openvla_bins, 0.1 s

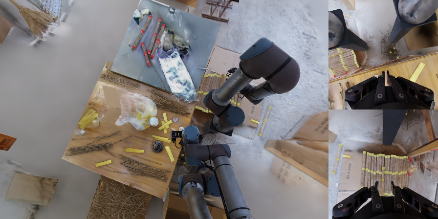R 531 -185 1350, 0 22 98, -97 -23 5, 42. L 136 183 1129, 1 22 97, -58 80 -18, 8. Camera 1631, 0 -22 -98

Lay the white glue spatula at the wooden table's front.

118 119 110 128 127 124 124 123 138 130 128 133 150 0
